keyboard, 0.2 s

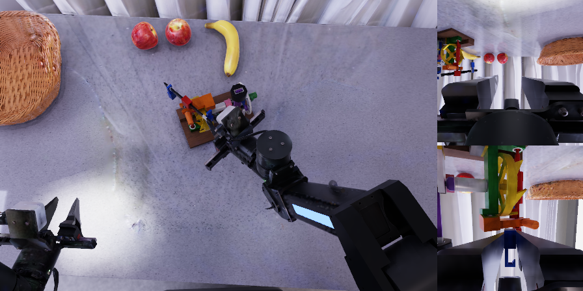R -17 618 280, -68 23 69, -71 0 -70, 14. L -295 584 88, 4 44 90, -100 1 4, 38. Camera 766, 0 94 34, 100 0 0

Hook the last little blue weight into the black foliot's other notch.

R> x14
